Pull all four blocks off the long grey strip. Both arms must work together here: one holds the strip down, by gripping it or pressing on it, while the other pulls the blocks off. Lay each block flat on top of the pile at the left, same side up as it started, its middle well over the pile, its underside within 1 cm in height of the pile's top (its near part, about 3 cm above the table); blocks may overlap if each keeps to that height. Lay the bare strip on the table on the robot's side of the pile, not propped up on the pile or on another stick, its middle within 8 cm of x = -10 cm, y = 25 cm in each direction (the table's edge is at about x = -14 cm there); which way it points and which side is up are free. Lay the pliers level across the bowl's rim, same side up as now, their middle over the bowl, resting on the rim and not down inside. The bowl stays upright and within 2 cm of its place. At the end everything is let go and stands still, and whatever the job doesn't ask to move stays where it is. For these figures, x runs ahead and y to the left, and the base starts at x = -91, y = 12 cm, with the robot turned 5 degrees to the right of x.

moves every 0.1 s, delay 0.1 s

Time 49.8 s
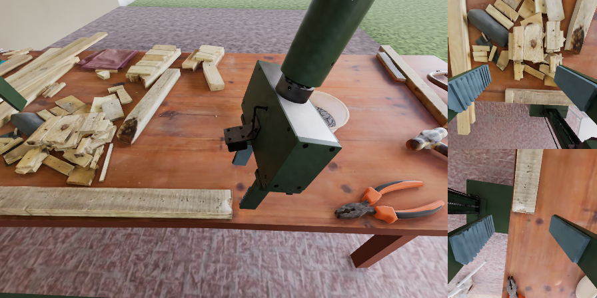C546 R510570299475597497490500599075e609484293 L401553328500597524600499503087e331520289 E502545

R559499500500498496500
R558499500500497496500 Le500495496
R558499500501498496500 Le500495496
R558499500501498496500
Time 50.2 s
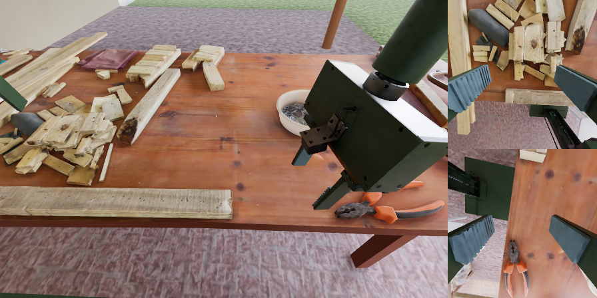C546 R536570299482598497485500599075e630486287 L401553328500597524600499504087e331519289 E502545

R558500500501498496500
R558501500500498496500
R556501500500497496500
R540513500501498497500
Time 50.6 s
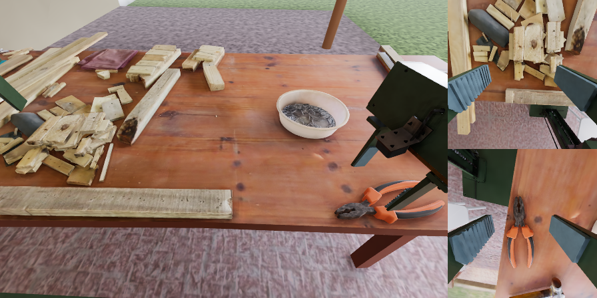C546 R562570299489599497481500598075e648492278 L401553328500597524600499504087e331519288 E502545

R524525500
R511521500
R502514500
R500507499
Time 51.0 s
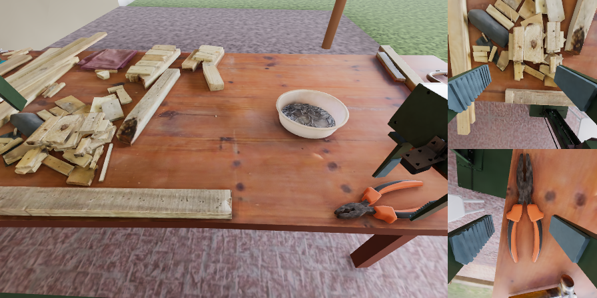C546 R571578299490600498480500598075e656497274 L401553328500597524600499504087e331519288 E502545

hold
hold
hold
R499505503499500499512
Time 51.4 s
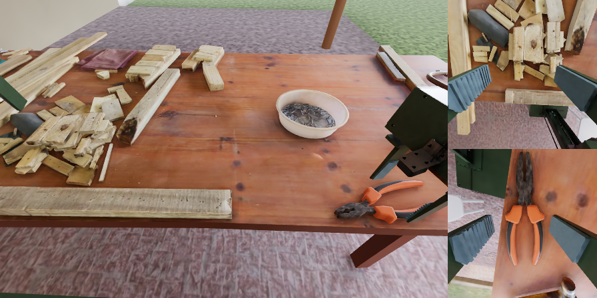C546 R571579298490600498480500598075e656497275 L401553328500597524600499504087e331519288 E502545

R498511504499499499512
R499516503
R500519502
R500516500
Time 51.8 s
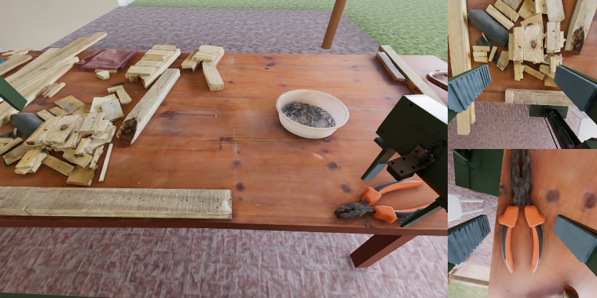C546 R571583300491600498479500598086e655498277 L401553328500597524600499504087e331519288 E502545

R500512500
R500506500
hold
hold
